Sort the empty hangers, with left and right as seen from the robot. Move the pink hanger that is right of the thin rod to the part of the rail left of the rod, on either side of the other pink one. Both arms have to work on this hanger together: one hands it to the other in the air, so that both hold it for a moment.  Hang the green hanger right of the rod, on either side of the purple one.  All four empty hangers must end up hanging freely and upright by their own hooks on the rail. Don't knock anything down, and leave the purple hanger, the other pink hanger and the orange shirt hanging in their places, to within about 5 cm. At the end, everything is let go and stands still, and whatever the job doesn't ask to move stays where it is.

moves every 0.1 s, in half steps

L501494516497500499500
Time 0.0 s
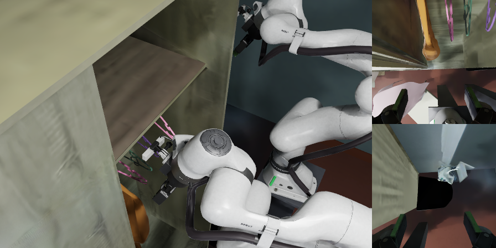C548 R557720554458587528555500584090e646670433 L485727390463590524554500584091e614710333

L502488531497500497500
L504484559494500494500
L506478584493500492500
L512484610491500490492
L517494625491500492492
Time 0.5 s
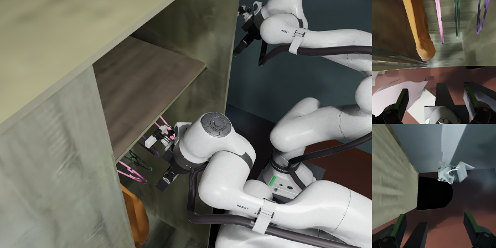C548 R557720554458587528555500584090e646670433 L487725399464591521555502583089e611705333

L530510638492498494485
L540524645493498498491
L555536644494496502483
L564544639495496504490
L572552632497496505483
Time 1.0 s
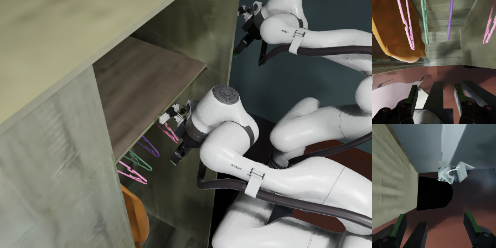C548 R557720554458587528555500584090e646670433 L496730423465592516555507584063e606694333

L577558627500498506490
L573568622500498506483
L567578617501498504490
L553584607503502501484
L541586600501504497491
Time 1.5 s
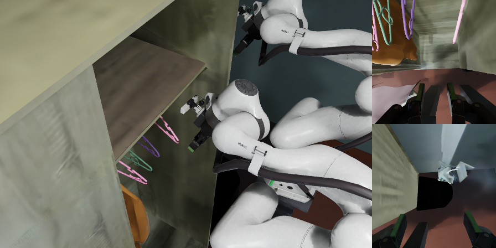C548 R557720554458587528555500584090e646670433 L509744445460591515555511583038e602687336

L523576591503508495491e465424568
L510570589502510493500e460418578
L492554585502514493500
L476544583504516492500
L469530573506520494500
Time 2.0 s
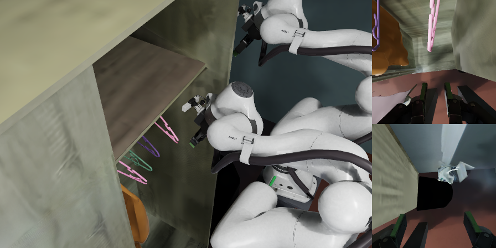C548 R557720554458587528555500584090e646670433 L509755458462591519561509579032e596675346

L465522562509520495500
L463512541514522498500
L461502523517522501500
L462502500521520506500
L467508481524518509500
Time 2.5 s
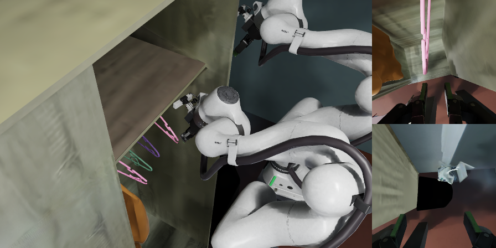C548 R557720554458587528555500584090e646670433 L502756464465589530570503571032e589668351

L479514469523516512500
L486516463521514512500
L492510469516510510500
L495502478511506507500
L498496486508502504500e512516477
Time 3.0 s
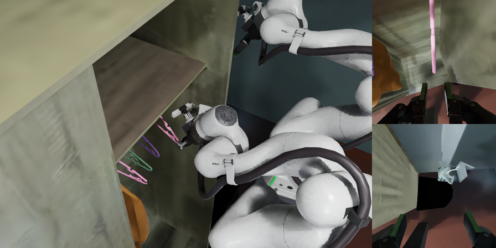C548 R557720554458587528555500584090e646670433 L499759460464584540574500567032e585667346

L498492492506502504500e514514485
L498492494504502505500
L498494492
L500496494
L501498496
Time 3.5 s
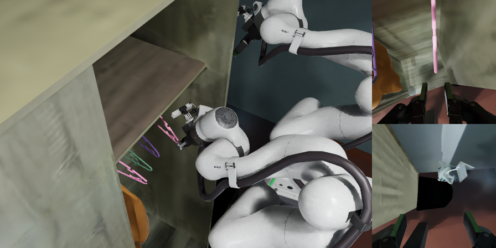C548 R557720554458587528555500584090e646670433 L499758459463583542575500566032e586668344

hold
hold
hold
hold
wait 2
L490508514
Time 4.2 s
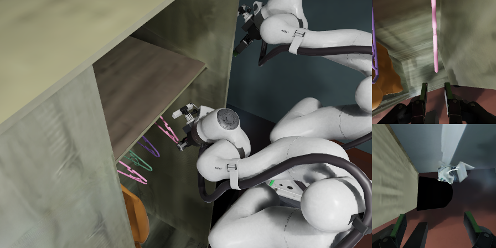C548 R557720554458587528555500584090e646670433 L499758459462582542575501566032e587669344

L481516525499498498500
L472524536
L467530540
L466528545
L470526545
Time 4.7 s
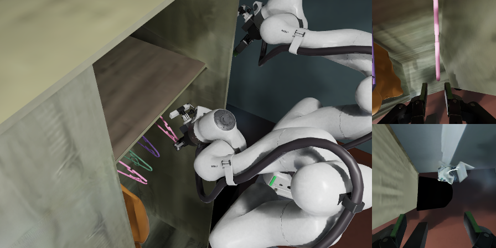C548 R557720554458587528555500584090e646670433 L495761462461582542574501567032e582664351

L477518539
L479516534
L480512530
L479512528e474482550
L479512528e474484550
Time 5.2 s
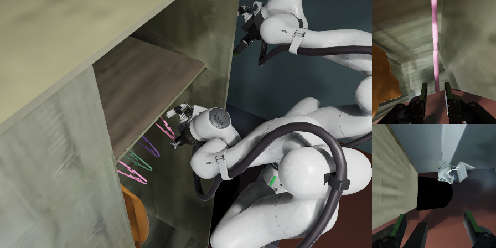C548 R557720554458587528555500584090e646670433 L493764465462582542575501567032e577660359

L479512528
L481510525
L484506522
L487504519
L491502518501498497468
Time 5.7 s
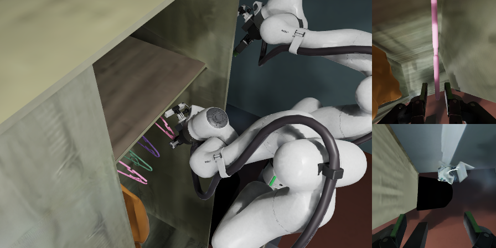C548 R557720554458587528555500584090e646670433 L492765467462582542575501567030e575659363

L490500516501498497468
L490500514501498497472
L492500513499498498482
L495500510499500498493
L497502505499500498493
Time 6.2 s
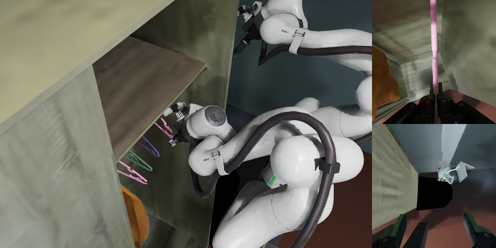C548 R557720554458587528555500584090e646670433 L491765469462582542574500567007e574658365

L500502500499500498493
hold
L501502496
L501502496
L501502496
L501502496
L501502496
L501502496
L501502496
L501502496
L501502496
L501502496
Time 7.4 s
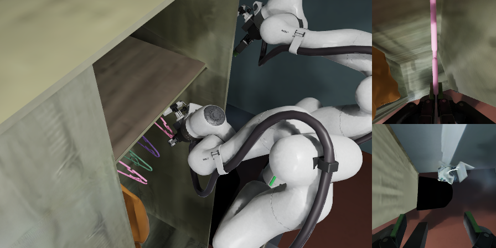C548 R557720554458587528555500584090e646670433 L490765469462583542574500567007e574658365

L503502497
L503502497
L503502497
L503502497
L503502497
L503502497
L507494496
L513486496
L515478495
L516470497501498502493
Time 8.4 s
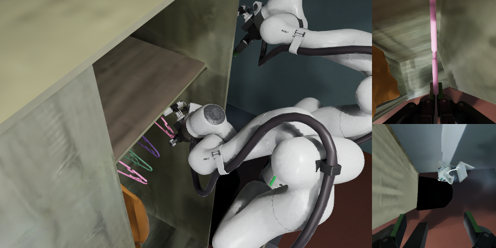C548 R557720554458587528555500584090e646670433 L492765469464584541575500567007e575659364

L516464497
L514460498504494505493
L514456498506494504493
L514456498506494504493
L517458494504494507493e562540465
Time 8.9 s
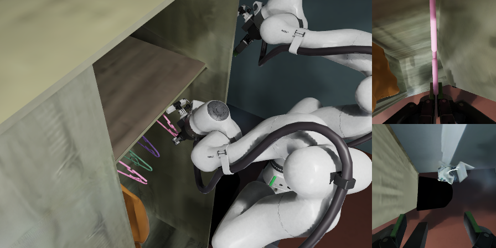C548 R557720554458587528555500584090e646670433 L495762468464585540574499567007e580661359

L519458494504496507493e564542463
L520464489504496507493
L524468488506494506493
L528474483504496505493
L533480479503496503493
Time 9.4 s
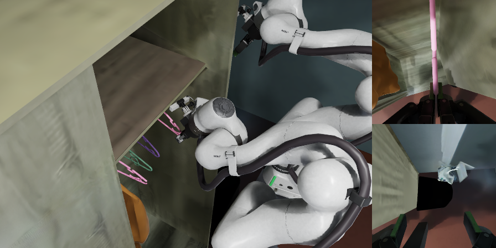C548 R557720554458587528555500584090e646670433 L498757466464584540573500568007e587666354

L542484468500496500493
L549490457497496497493
L558500452488502495493e559570435
L563510448481508493493e551564442
L573520439469514489493
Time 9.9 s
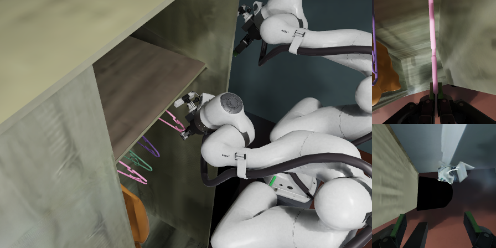C548 R557720554458587528555500584090e646670433 L502749464462584540573500569007e595674346

L582528429457522484493
R501494483 L587534411448528481493
R500490466498498501500 L593540397442532477493
R500500500500500500500 L500500500500500500493
R500500500 L500500500500500500493
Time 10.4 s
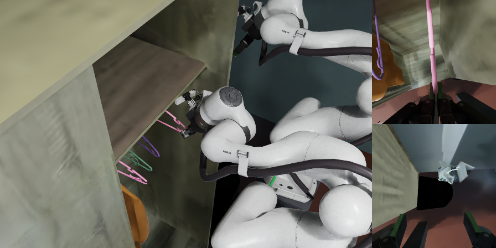C548 R557720553458587527554500584090e646671432 L503747461465587536575503567008e597676345

R501502504 L496506514
R501502504 L496506514
L496506514e495490512
L491510518503500503493
L488514521506500504493
L485516524508500506493
L486514528509500508493
L488510529509500510493e498490526
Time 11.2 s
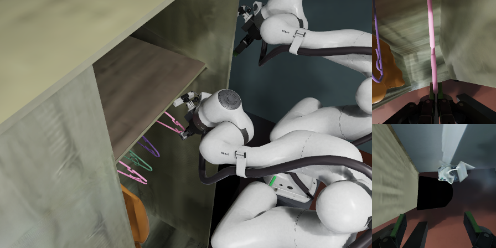C548 R557720553458587527555500584090e646671433 L501749462464586536574503567007e595675346

L488504529511500509493
L487500525512500511493
L486496523510500511493
L486494521510500511493
L488490521512500511493
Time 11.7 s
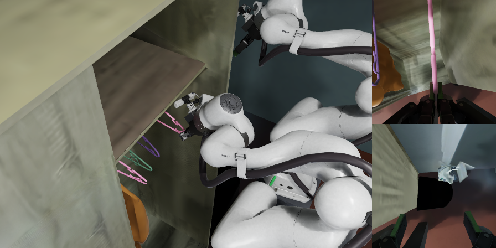C548 R557720553458587528555500584090e646671433 L501751463462584539574502567007e595674347

L491486518513500513493
L494484514513502513493
L499480511512502511493
L502474508511502509493e528530489
L503468503509502510493e535538485
